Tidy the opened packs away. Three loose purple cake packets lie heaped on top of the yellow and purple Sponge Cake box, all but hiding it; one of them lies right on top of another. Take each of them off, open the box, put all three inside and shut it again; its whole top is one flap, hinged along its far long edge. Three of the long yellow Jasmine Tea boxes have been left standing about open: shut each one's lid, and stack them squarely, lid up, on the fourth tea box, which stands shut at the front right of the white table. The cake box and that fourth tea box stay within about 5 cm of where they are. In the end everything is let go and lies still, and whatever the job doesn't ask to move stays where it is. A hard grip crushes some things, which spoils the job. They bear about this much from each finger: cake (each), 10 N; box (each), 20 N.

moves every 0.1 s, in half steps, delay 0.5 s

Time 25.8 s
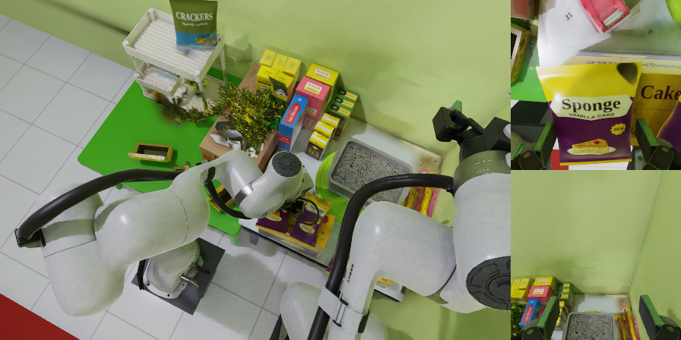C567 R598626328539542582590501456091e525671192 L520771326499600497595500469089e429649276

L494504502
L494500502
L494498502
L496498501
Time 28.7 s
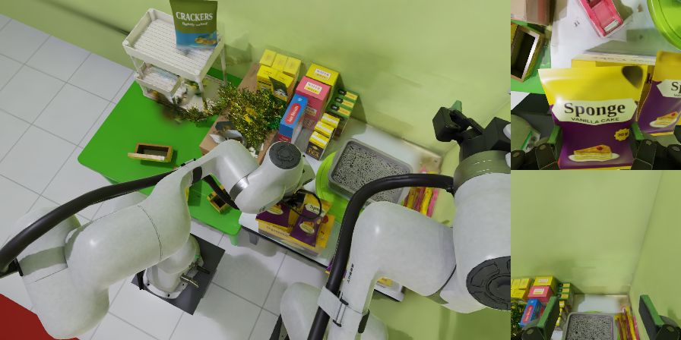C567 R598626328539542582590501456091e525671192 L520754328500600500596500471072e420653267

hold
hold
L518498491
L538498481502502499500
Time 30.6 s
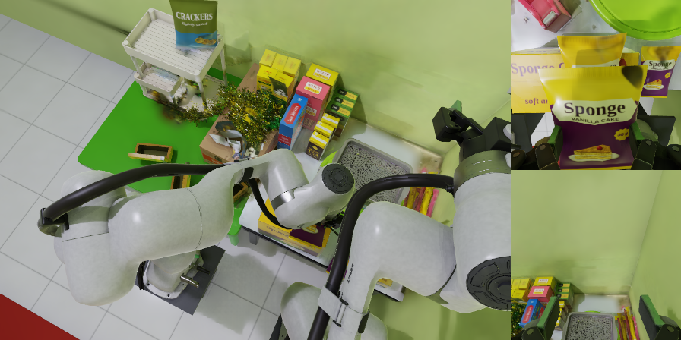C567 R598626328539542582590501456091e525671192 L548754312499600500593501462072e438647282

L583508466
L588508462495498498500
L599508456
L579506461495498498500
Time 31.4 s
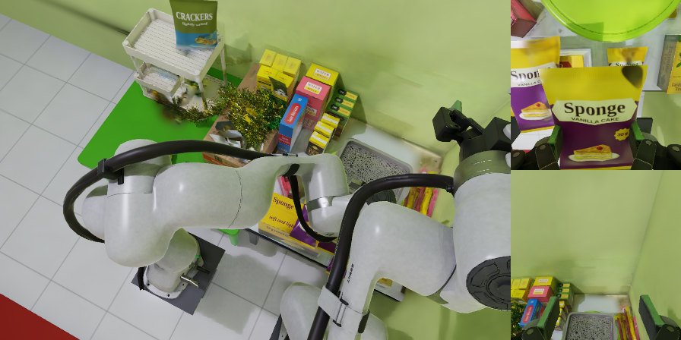C567 R598626328539542582590501456091e525671192 L568754304499600503591502460072e455647298

L545588466493498498500
L534598476495498498500
L525600482495496498500
L521598481496496495500
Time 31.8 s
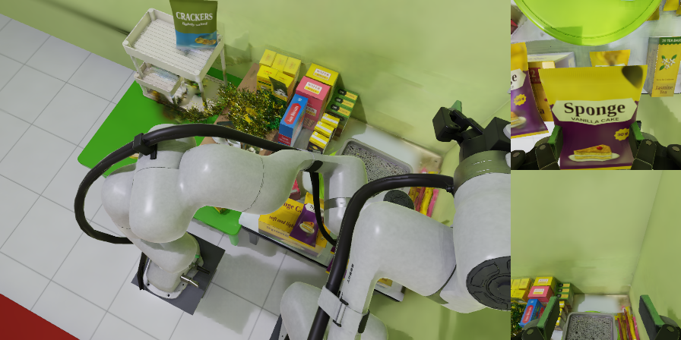C567 R598626328539542582590501456091e525671192 L576758301499600502591502459072e463650307

L517596483496496495500
L513568482498496494500
L509568484498496494500
L507564485500496494500
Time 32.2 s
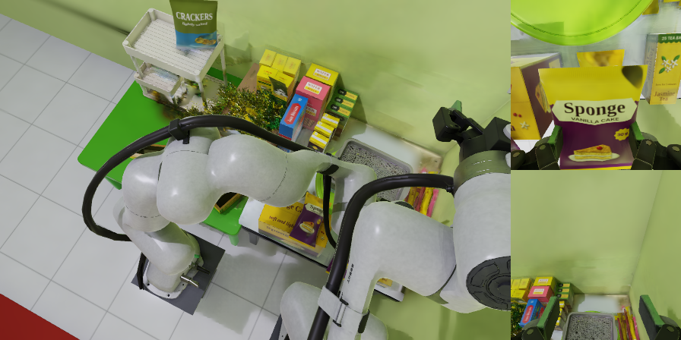C567 R598626328539542582590501456091e525671192 L580771298497600501591503458072e473656315

L507564485500496494500
L504556483498496494500
L504548483498496494500
L505538485498496494500
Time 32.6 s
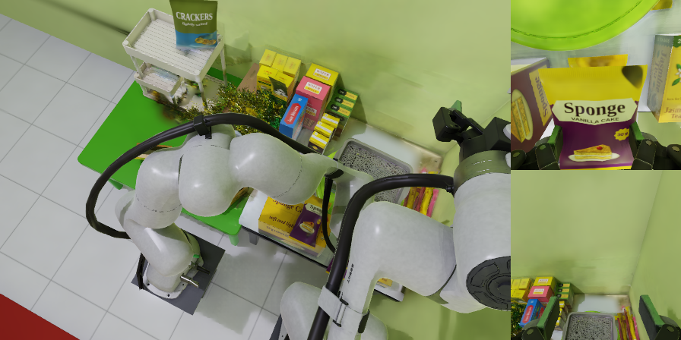C567 R598626328539542582590501456091e525671192 L582786298497600500591503458072e481662320

L505530485500496494500
L507524485500496494500
L507516485500496494500
L507514485498496494500
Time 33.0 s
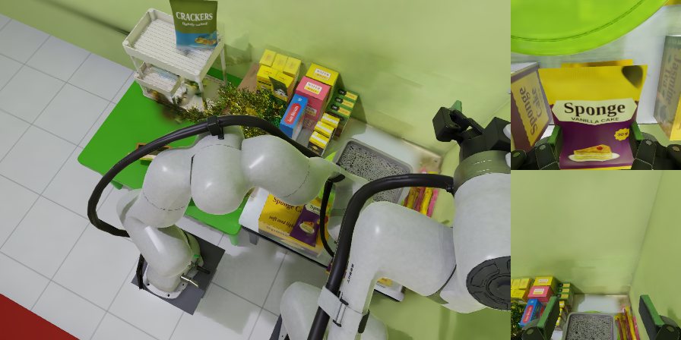C567 R598626328539542582590501456091e525671192 L582794298497600500591503458072e485665322

L508512486498496494500
L510514486497496493500
L510512486499496492500
L510508486500496494500
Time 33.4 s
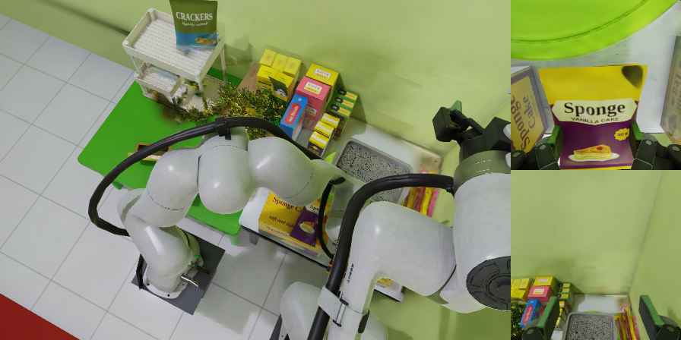C567 R598626328539542582590501456091e525671192 L581800298497600500591503458072e488668323

L507502485498496494500
L507496485498496494500
L509496484498496494500
L509496484498496494500
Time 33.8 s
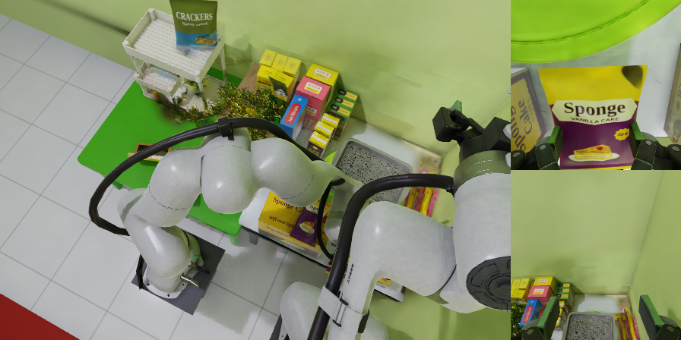C567 R598626328539542582590501456091e525671192 L581802298497600500591503458072e489669323

L509496484498496494500
L506496487498496494500
L502498493
L499498496
L496500500
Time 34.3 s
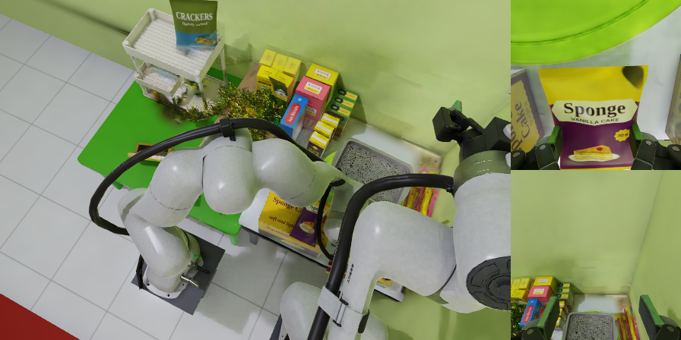C567 R598626328539542582590501456091e525671192 L582803298497600500591503458072e489669323

L494498502
L494498502
L497496503
L497496503
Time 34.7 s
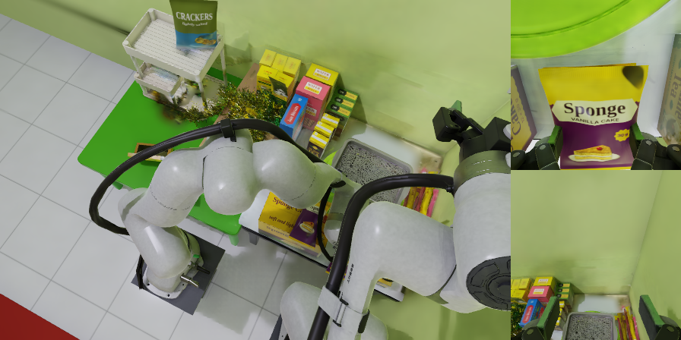C567 R598626328539542582590501456091e525671192 L583803296500600499591500459072e489669323

L497496503
L497496503
L497496503
L497496503
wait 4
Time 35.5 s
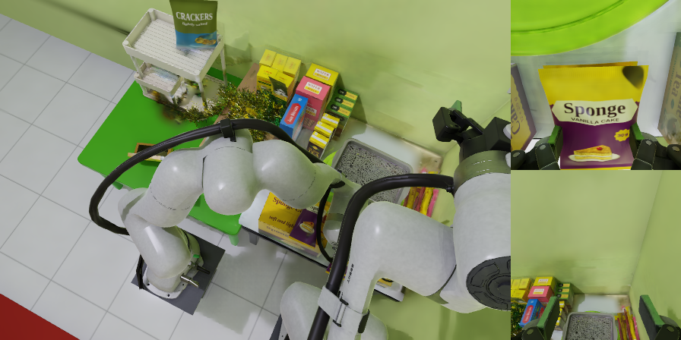C567 R598626328539542582590501456091e525671192 L582803296500600499591500460072e489669322

hold
hold
L501502497500500500519
L501502497500500500519
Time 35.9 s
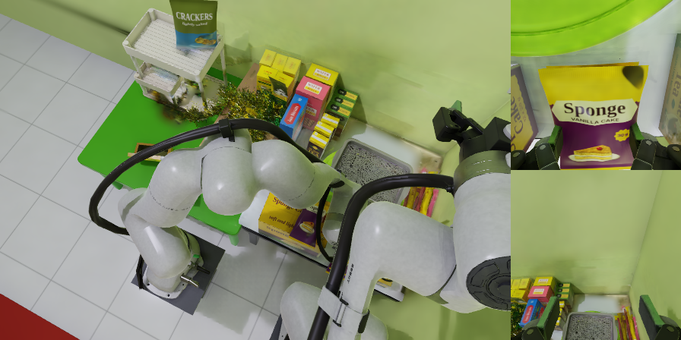C567 R598626328539542582590501456091e525671192 L582803296500600500591500460072e489669322

L501500497500500500515
L501500497500500500505
hold
hold
hold
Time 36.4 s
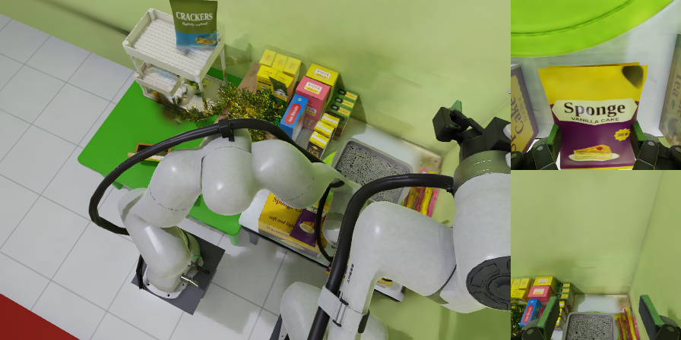C567 R598626328539542582590501456091e525671192 L582803296500600500591500460081e489669322

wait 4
L502480499
L502460499
L500426500
L497398503
L490372508
L485356512500502506500
L482348513500504506500
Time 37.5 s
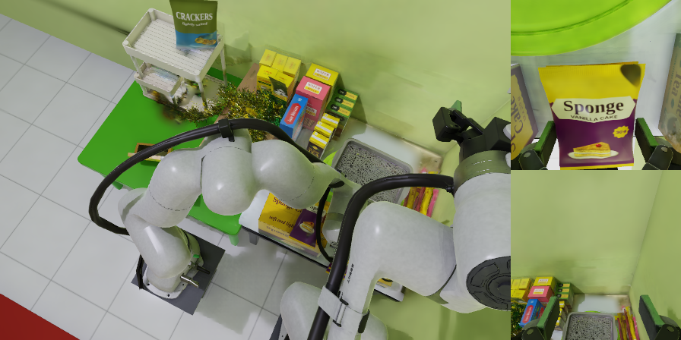C567 R598626328539542582590501456091e525671192 L582802296500600500591500459091e488668322

L481344512500504506500
L467350519500506506500
L452358527498506505500
L431396539498506505500
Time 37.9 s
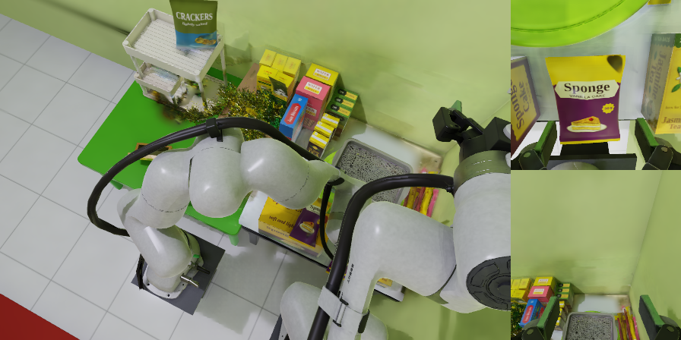C567 R598626328539542582590501456091e525671192 L584787295502600499592498461091e481662318

L413432548498506505500
L402464550500508506500
L395486551500508506500
L393496551500508504500
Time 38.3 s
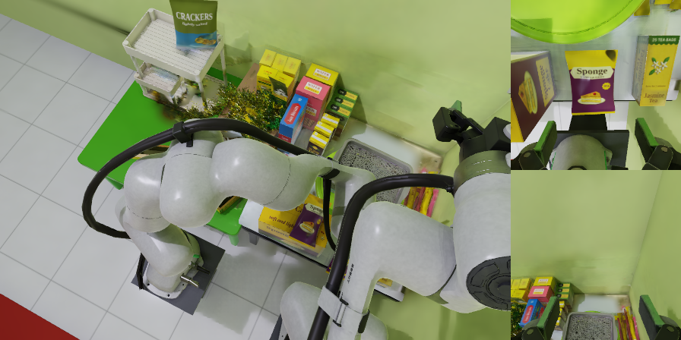C567 R598626328539542582590501456091e525671192 L583768296502600500592498461091e472654312

L395500551499506503500
L403500550501506502500
L416500545500506500500
L430498535499506498500
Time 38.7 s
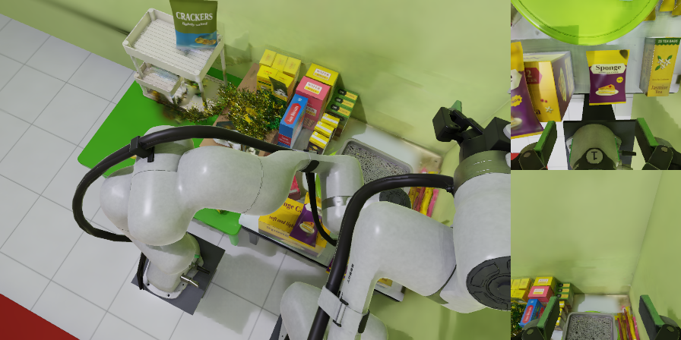C567 R598626328539542582590501456091e525671192 L574757303501600500592499460091e460649304

L444498528499506498500
L455498522499506496500
L473498513497506497500
L478500509497506497500
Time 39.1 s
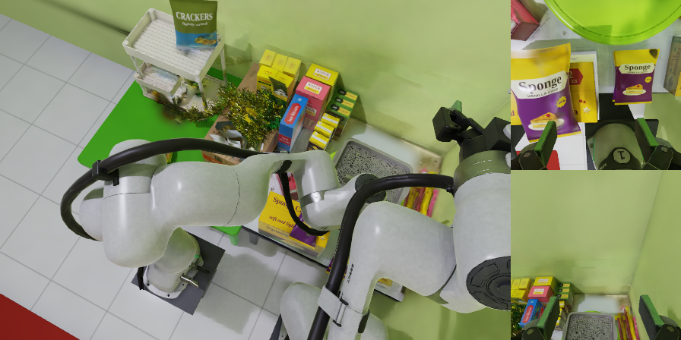C567 R598626328539542582590501456091e525671192 L560757310499600500591501459091e450646295

L482500505497506497500
L484502504495506498500
L484500504495506498500
L484500504495506498500
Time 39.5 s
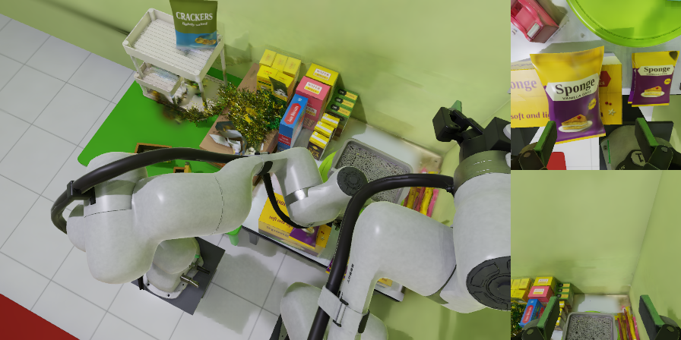C567 R598626328539542582590501456091e525671192 L552757315498600501591502459091e444646289

L484500504495506498500
L489500498495506498500
L494498496495506498500
L497498493495506498500
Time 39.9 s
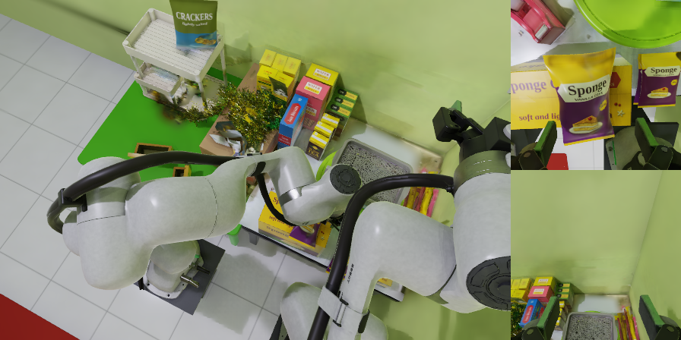C567 R598626328539542582590501456091e525671192 L549758317499600502591502458091e442646286

L501498491495506498500
L501500491495506498500
L501500491495506498500
L502500493495504498500
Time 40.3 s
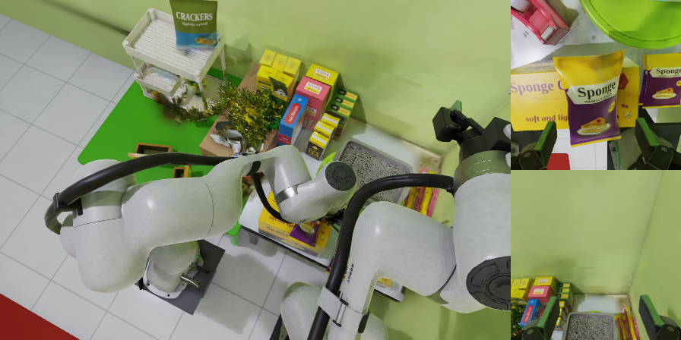C567 R598626328539542582590501456091e525671192 L546758318498600502591502458091e440646285

L500500496
hold
hold
hold
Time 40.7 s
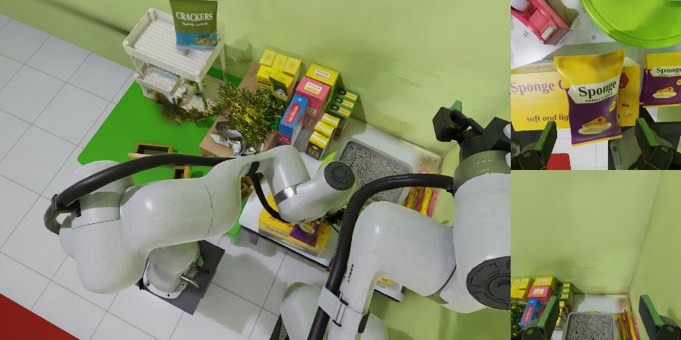C567 R598626328539542582590501456091e525671192 L546758318499600501590502457091e440646285

hold
L502518499
L503536501
L502552499
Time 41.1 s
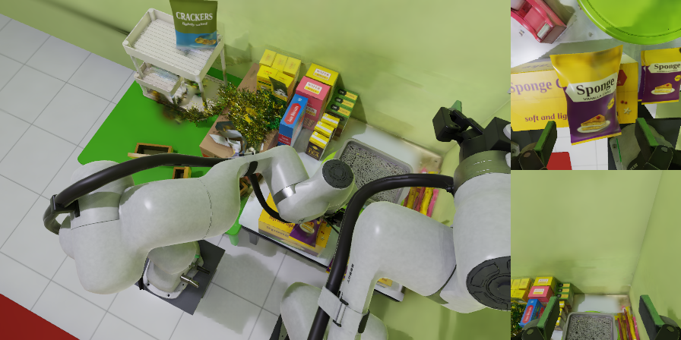C567 R598626328539542582590501456091e525671192 L546758317500600499590500456091e440646285

L504562499
L506560498
L507556497
L509544501
L510534503
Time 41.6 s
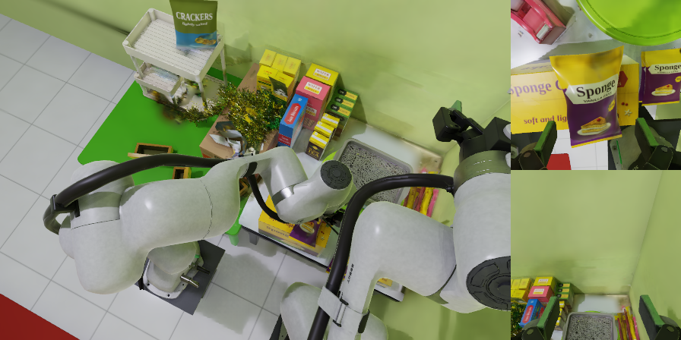C567 R598626328539542582590501456091e525671192 L546760318501600500590499456091e440646286

L508522505
L507514506
L507508506505498502480
L507506506505498502480
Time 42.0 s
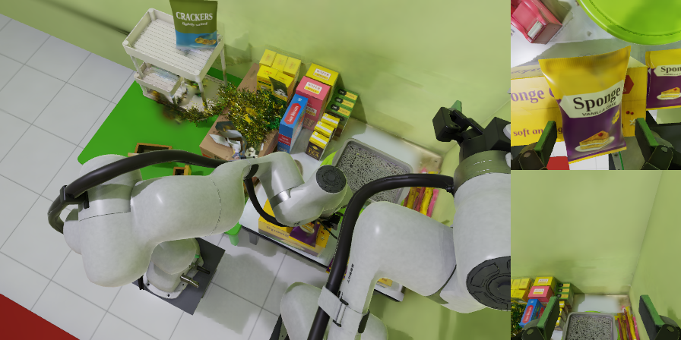C567 R598626328539542582590501456091e525671192 L546767317501600498590498455091e443646288

L505506507506498504484
L505506507504498505495
L504506505
L504506505
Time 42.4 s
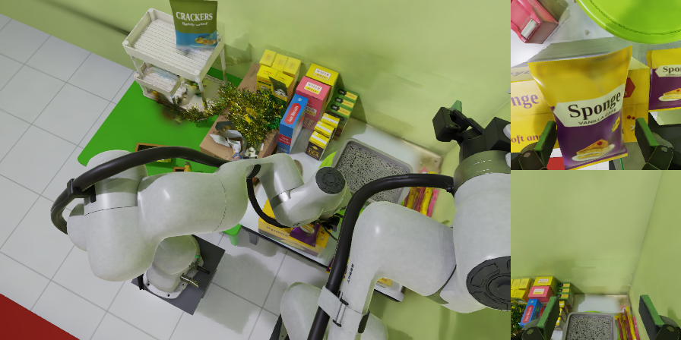C567 R598626328539542582590501456091e525671192 L546770316501600497589498455087e444646290

L503504503
L505502502
L504498499
L503496497
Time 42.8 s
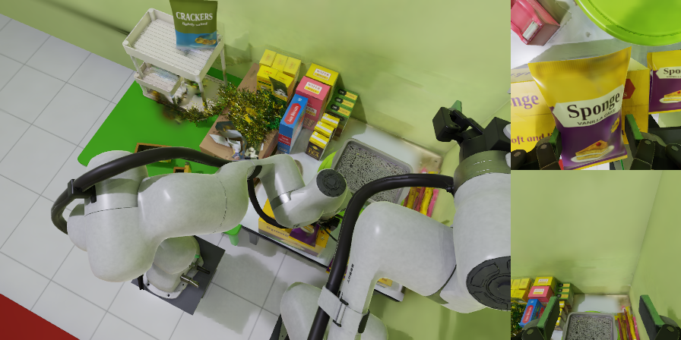C567 R598626328539542582590501456091e525671192 L546770317501600500589500455071e445646290

L501496497
L499494496
L499494496
L497480497
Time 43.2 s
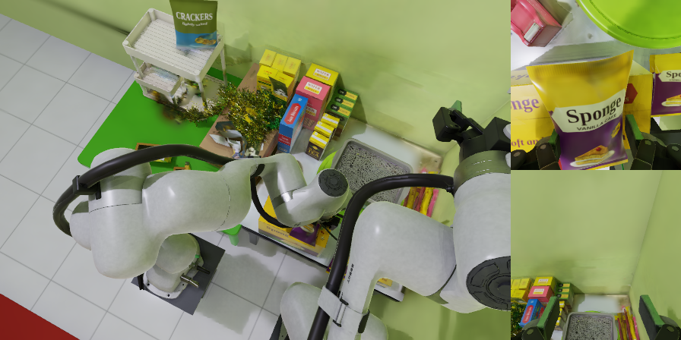C567 R598626328539542582590501456091e525671192 L547771318500600500590500456071e446646291

L497468499
L496452500
L496440500
L494432500
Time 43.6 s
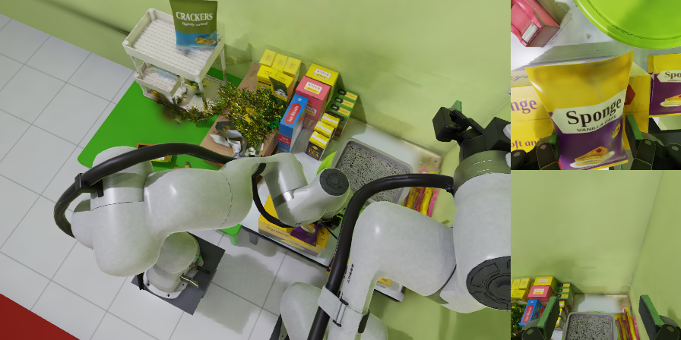C567 R598626328539542582590501456091e525671192 L547771317500600499590500456071e447646292

L493430498
L492446497
L493466492
L492482490496502495500
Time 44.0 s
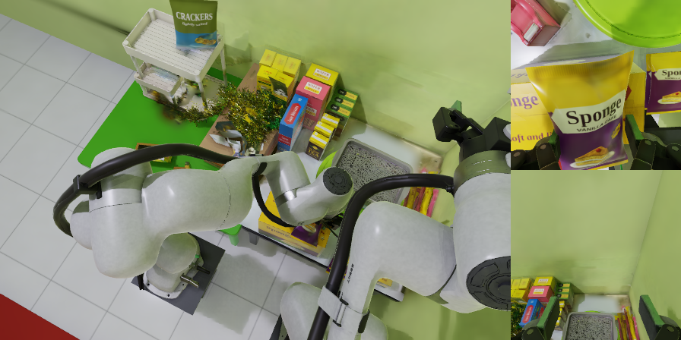C567 R598626328539542582590501456091e525671192 L548768317498600499589501455071e446646291

L494492490494502496500
L494494490495502498500
L492496490495502498500
L493496492
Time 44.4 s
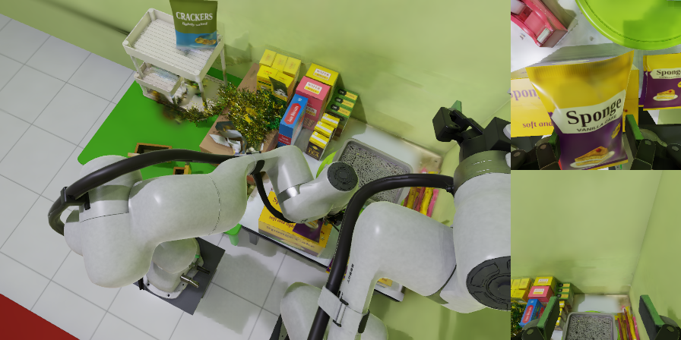C567 R598626328539542582590501456091e525671192 L548759319498600502590503457071e443646287

L493498494
L493500498
L494502500
L494502502
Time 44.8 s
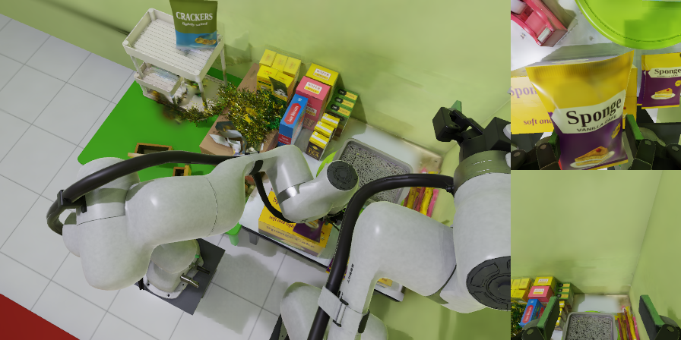C567 R598626328539542582590501456091e525671192 L548758318499600501590502457071e442646286

hold
hold
hold
hold
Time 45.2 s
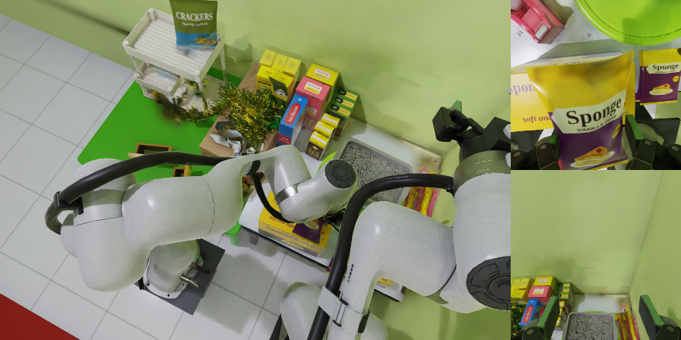C567 R598626328539542582590501456091e525671192 L547758317499600499590500456071e441646286

hold
hold
hold
hold
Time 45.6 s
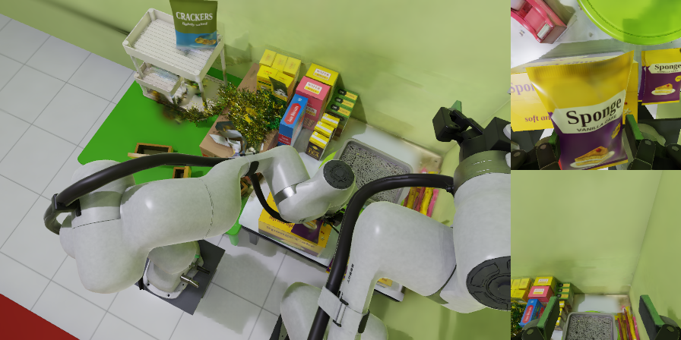C567 R598626328539542582590501456091e525671192 L547758317499600500590501456071e441646286

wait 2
L524502489
L543502477
L569502461
L590502451500496500500
L603502450
L584504468
L587504469
L591504469500494500500
L601504461500494500500
L586502467499494498500
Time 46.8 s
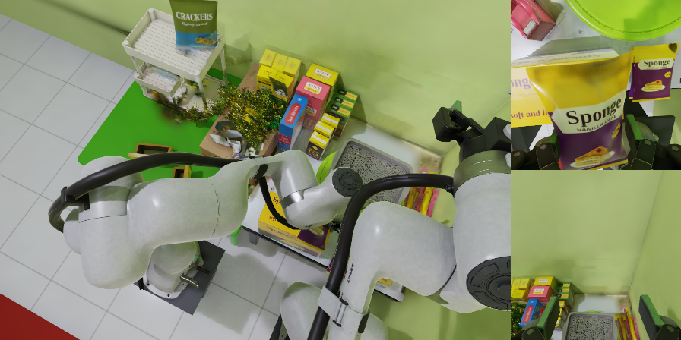C567 R598626328539542582590501456091e525671192 L554757310499600500590501455071e444646289

L587514465497494499500
L588526462498494501500
L594534455498494501500
L580530463
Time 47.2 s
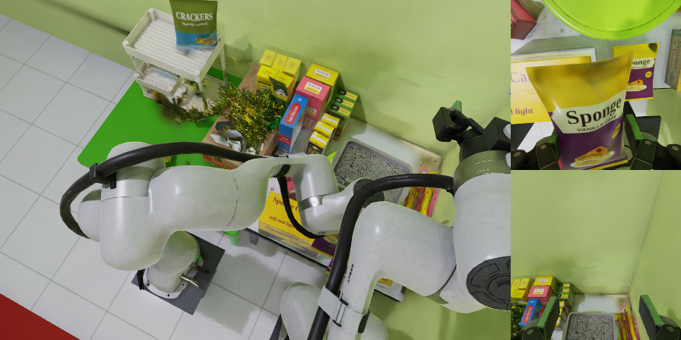C567 R598626328539542582590501456091e525671192 L564758305499600501590501456071e452647296

L563550474496494501500
L549570488
L541586495
L536570495
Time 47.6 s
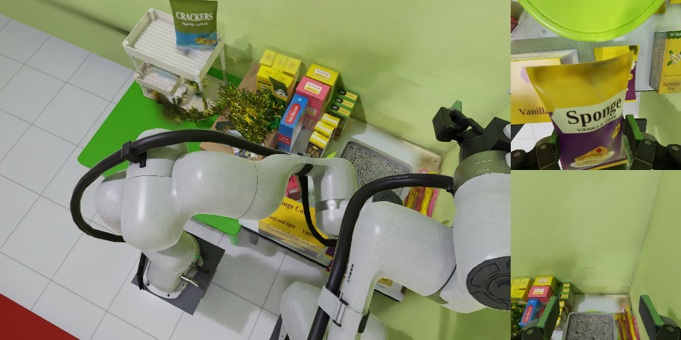C567 R598626328539542582590501456091e525671192 L573760300500600501590501457071e461649305

L533576496
L532576499
L528576500502498495500
L525570499502498495500
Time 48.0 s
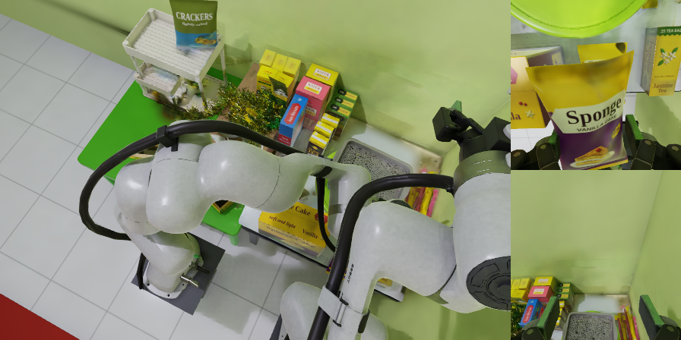C567 R598626328539542582590501456091e525671192 L578767297498600499591501458071e469653311

L521562498
L519552499502496495500
L517542500502496495500
L515534501502496495500
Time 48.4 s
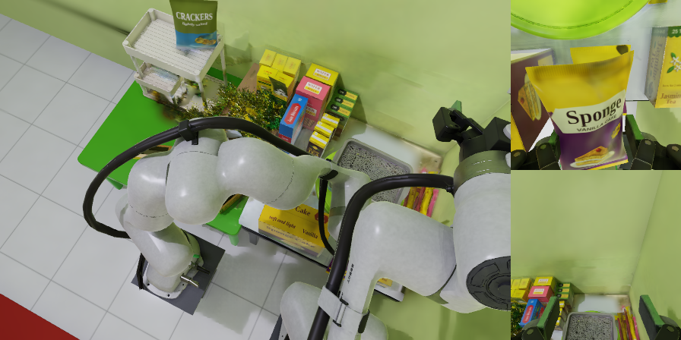C567 R598626328539542582590501456091e525671192 L579778296497600499591502458071e476657315

L515528501505498496500
L515526501505498496500
L515524501504498494500
L517524500502496495500
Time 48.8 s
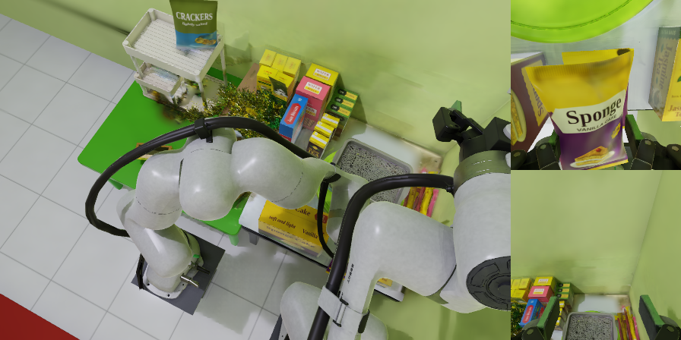C567 R598626328539542582590501456091e525671192 L580788296498600498591501458071e481661318

L515524501502496495500
L515520501502498495500
L515514501502498495500
L515508501502498495500
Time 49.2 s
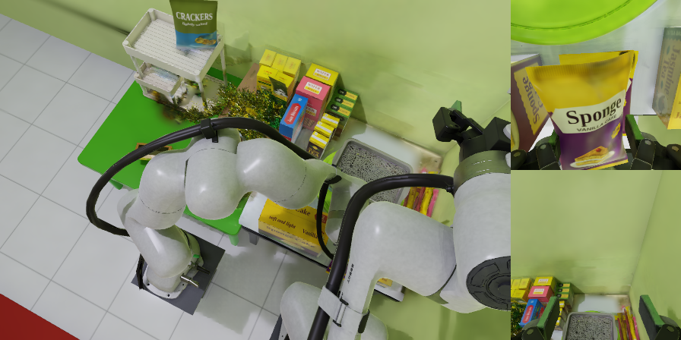C567 R598626328539542582590501456091e525671192 L580791296497600498591502458071e483662319

L515506501505498496500
L515504501505498496500
L515504501505498496500
L513504499
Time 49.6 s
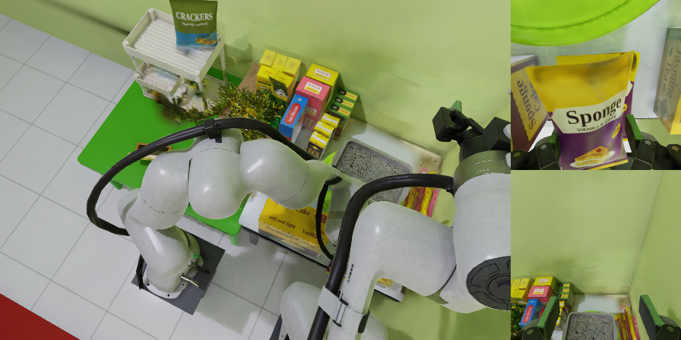C567 R598626328539542582590501456091e525671192 L581793296497600498591501458071e484663319

L511504500
L509502501
L507500502
L504500500
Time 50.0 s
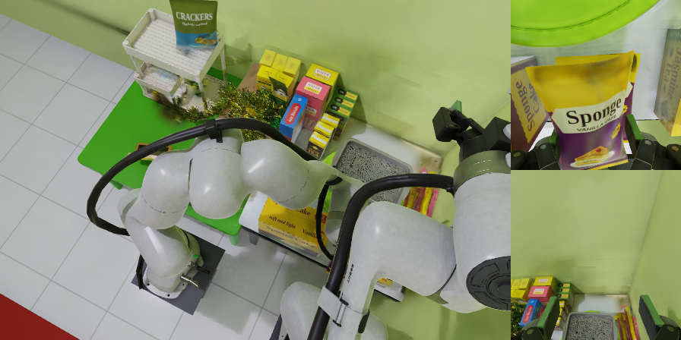C567 R598626328539542582590501456091e525671192 L581794296498600499591501458071e484664319

hold
hold
hold
hold
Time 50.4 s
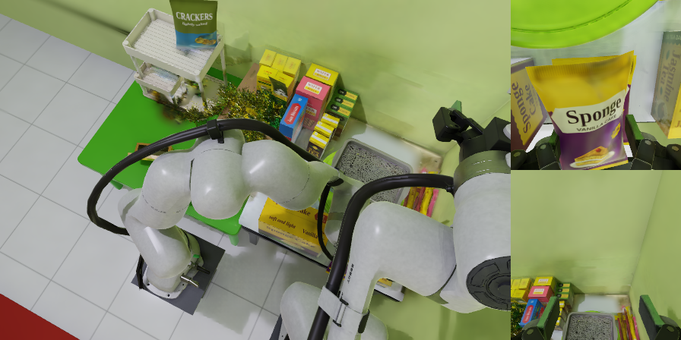C567 R598626328539542582590501456091e525671192 L582794296499600500591501459071e485664319

L497500499500500500520
L498500501500500500520
L498500501500500500516
L498500501500500500506
hold
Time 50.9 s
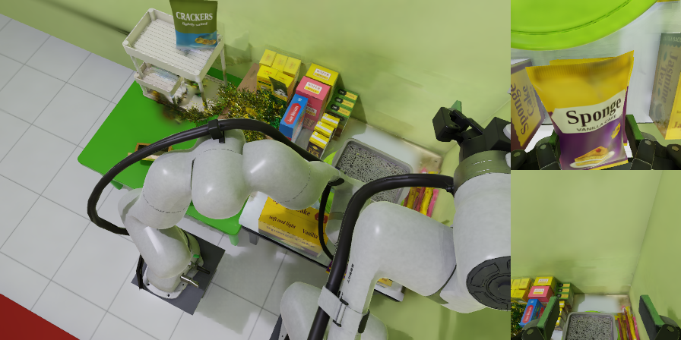C567 R598626328539542582590501456091e525671192 L583794296500600500591500459071e485664319

hold
hold
hold
hold
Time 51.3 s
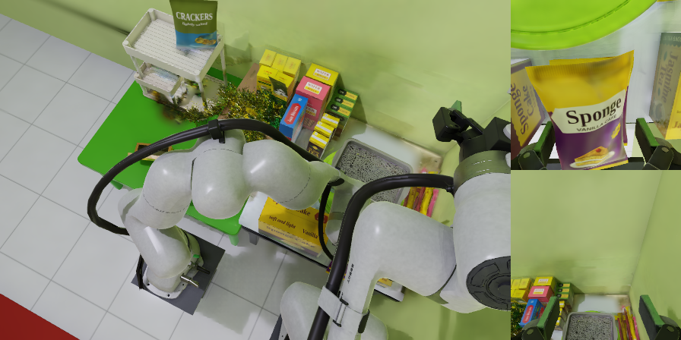C567 R598626328539542582590501456091e525671192 L583794296500600500591500459091e485664319

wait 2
L498478501
L498454501
L496416501
L494382500497500499500
L484352504496506495500
L475334507495512491500
L446340516491518486500
L418352525487520482500
L389400534486520480500
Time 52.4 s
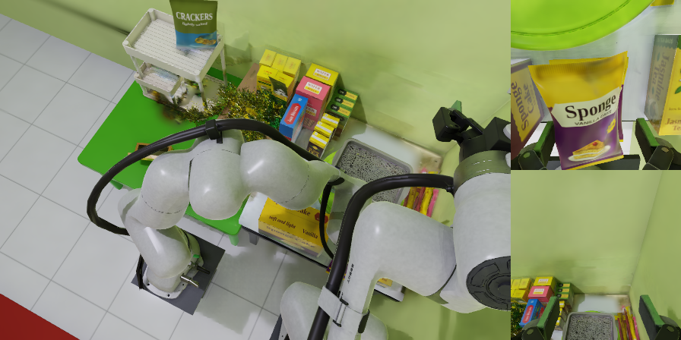C567 R598626328539542582590501456091e525671192 L584790296501600500592499460091e483662318

L373442542490520478500
L369474544493518475500
L400492536497512480500
L405498538496512478500
